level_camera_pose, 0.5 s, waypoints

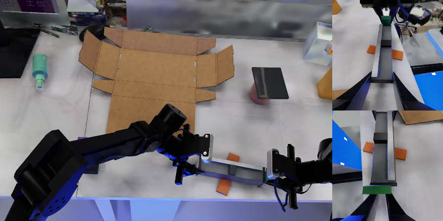R 341 833 283, -63 77 11, 17 0 99, 11. L 160 817 318, 78 61 -13, -17 1 -99, 45. Camera 857, 6 86 51, 100 -7 0
R585708321437577511517500599011 L540704329578561487483501401045

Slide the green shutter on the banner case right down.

R584691320437577511517500598000 L540705329578561487483501401000
